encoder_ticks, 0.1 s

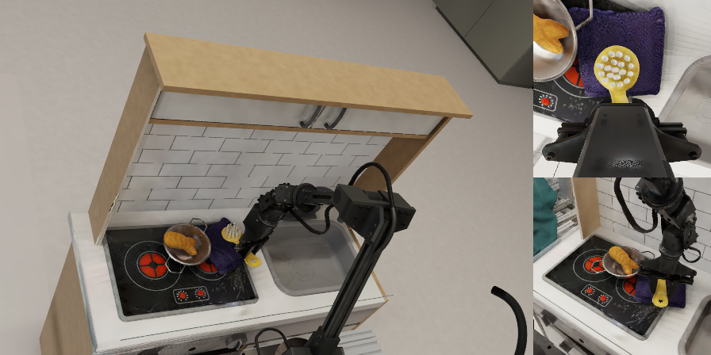R joints -10 20 31 3 41 -34, 279 -48 108, -3 2 -100, 36 -93 -3, 23. Camera -204 498 912, 54 -53 -65, -33 -84 42
1931,2276,2398,2076,2520,1666,23

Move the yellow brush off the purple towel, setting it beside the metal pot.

1938,2264,2408,2076,2512,1656,0
